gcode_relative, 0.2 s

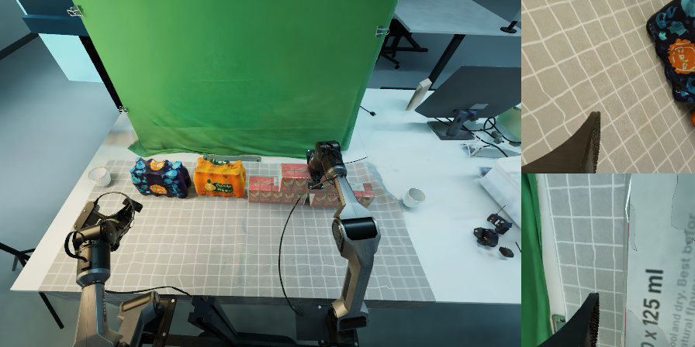R 471 -228 174, 31 2 -95, -95 -2 -31, 99. L 220 385 210, 57 23 -79, 78 -44 44, 99. Camera -103 -32 890, 62 0 -78, 4 -100 3

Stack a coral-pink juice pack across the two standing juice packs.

T1 G91 G1 X-0.8 Y0.2 Z0.1 A0.0 B-0.1 C0.2 S99.2
